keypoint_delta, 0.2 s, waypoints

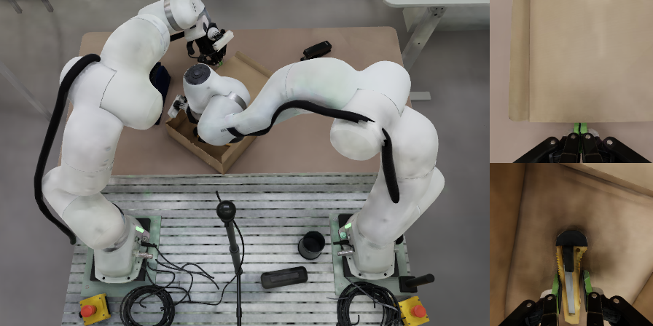R -131 1153 592, 0 100 0, 32 0 95, 30. L -103 1113 839, 36 88 -30, -65 1 -76, 0. Camera 1174, -2 92 39, 100 2 0

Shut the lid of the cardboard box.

R500511500510500530491499474 L502461501503499503497500496
